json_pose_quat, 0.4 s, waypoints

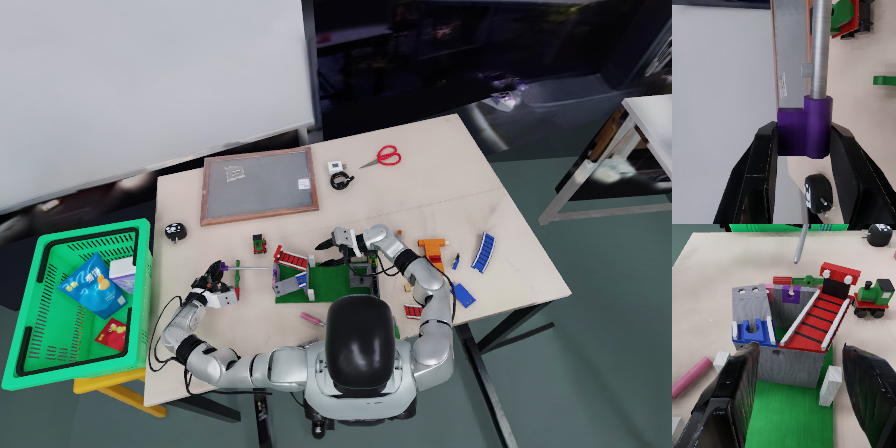R 317 93 131, -14 93 -34, 99 15 0, 49. L 297 371 115, 92 -26 -30, -31 0 -95, 27. Camera -153 31 1095, 51 2 -86, -1 -100 -2
{"right": {"position": [0.317, 0.093, 0.131], "rotation": [0.435, -0.533, -0.623, -0.374], "gripper": 0.049}, "left": {"position": [0.297, 0.371, 0.115], "rotation": [0.339, -0.512, 0.622, -0.486], "gripper": 0.027}}

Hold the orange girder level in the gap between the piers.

{"right": {"rotation": [0.435, -0.533, -0.623, -0.373], "gripper": 0.050}, "left": {"position": [0.293, 0.373, 0.080], "rotation": [0.316, -0.539, 0.630, -0.461], "gripper": 0.000}}
